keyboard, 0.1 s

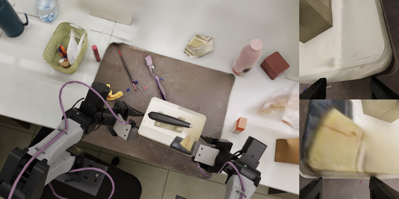R 171 1106 189, -54 64 54, 32 -44 84, 48. L -30 1114 270, 85 53 1, -33 53 -78, 44. Camera 1208, 1 96 29, 100 -1 0

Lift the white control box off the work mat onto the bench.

R> a1 r3 w6 i1 L> d1 r4 w4 i1 x1
